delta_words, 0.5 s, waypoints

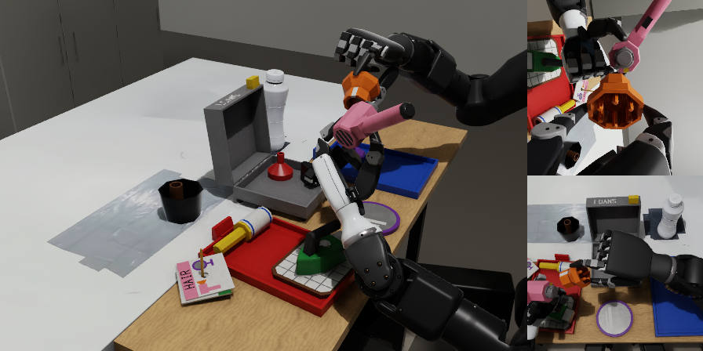R 153 304 856, -53 42 -74, -28 -91 -31, 53, tips 22 56 204, 18 130 203, 3 68 134, -20 76 137, -43 84 138. L 138 328 762, 28 -92 28, -77 -5 64, 41, tips 5 81 186, 9 144 182, 20 97 133, 42 104 129, 65 111 125. Camera 578, 0 48 88, 100 -1 0

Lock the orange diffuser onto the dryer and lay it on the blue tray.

R right 13 up 7 away 3 tipaway 13 ccw 5 tipleft 19 close 10t500500500i500500500m500500500 L right 0 tipaway 0 close 10t500499500i500501500
